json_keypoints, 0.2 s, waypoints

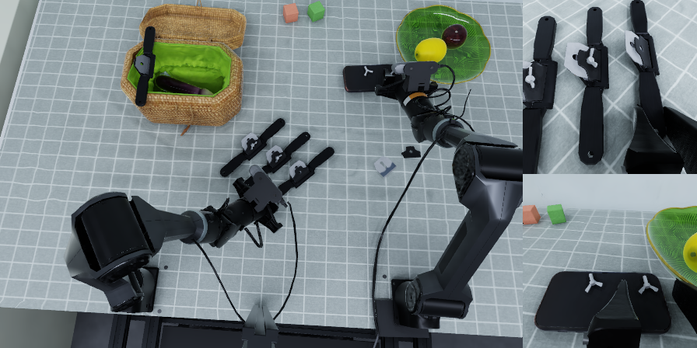R 546 -288 43, 88 10 -46, 12 -99 0, 52. L 214 11 14, 47 -51 -72, -74 -68 0, 24. Camera -4 32 878, 30 1 -95, 5 -100 0
{"right": {"points": [440.1, -299.8, 98.3, 541.8, -251.9, 43.0, 550.1, -323.4, 43.3]}, "left": {"points": [157.1, 72.5, 99.7, 197.9, -3.6, 13.5, 230.0, 26.0, 13.6]}}

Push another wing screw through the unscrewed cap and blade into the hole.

{"right": {"points": [439.3, -299.1, 100.2, 541.2, -251.8, 44.8, 549.4, -323.0, 45.5]}, "left": {"points": [157.3, 73.6, 98.8, 205.3, 5.3, 11.9, 220.6, 19.3, 11.9]}}
